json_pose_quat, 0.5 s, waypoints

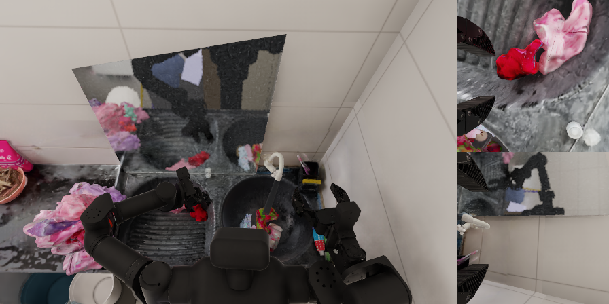R 268 -232 481, 95 12 -28, 13 -99 1, 105. L 384 151 1, 8 -14 -99, 39 -90 16, 63. Camera -102 47 1264, 53 -2 -85, -1 -100 2
{"right": {"position": [0.268, -0.232, 0.481], "rotation": [0.035, -0.799, -0.055, -0.598], "gripper": 0.105}, "left": {"position": [0.384, 0.151, 0.001], "rotation": [0.077, 0.976, 0.204, 0.024], "gripper": 0.063}}

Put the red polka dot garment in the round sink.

{"left": {"position": [0.407, 0.199, -0.015], "rotation": [0.052, 0.972, 0.228, 0.018], "gripper": 0.064}}
